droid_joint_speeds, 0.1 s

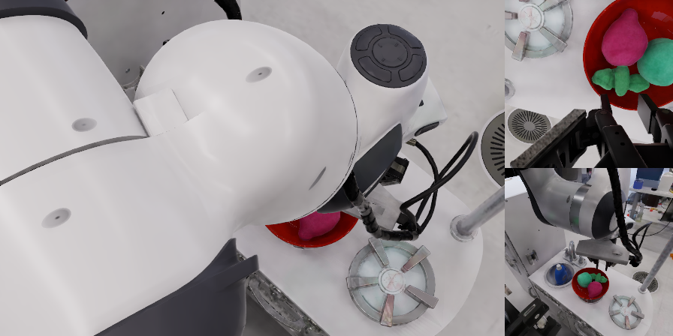R joints -17 67 8 -92 -22 161 -14, 627 -75 160, 3 0 -100, -36 93 -1, 32. Camera 322 -206 1036, 23 24 -94, 72 -69 0

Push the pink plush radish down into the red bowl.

[0.22, -0.24, 0.00, -0.10, 0.14, -0.10, 0.40, 0.17]
